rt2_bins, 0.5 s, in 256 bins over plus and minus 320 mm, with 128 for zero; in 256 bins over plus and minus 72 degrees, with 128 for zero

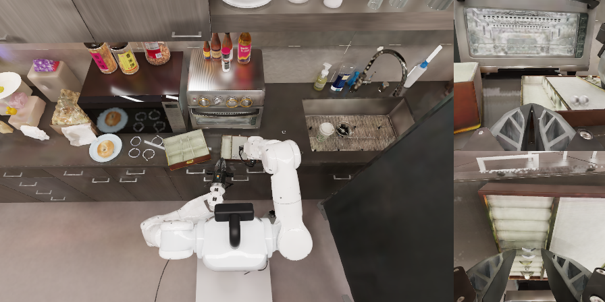R 526 -119 33, 47 -3 -88, 6 100 0, 31. L 462 48 29, 99 -13 -6, -13 -99 0, 0. Camera -128 20 1253, 47 0 -88, -1 -100 -1

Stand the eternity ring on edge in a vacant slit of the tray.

0 128 128 135 129 128 127 157 128 128 128 128 128 128 255
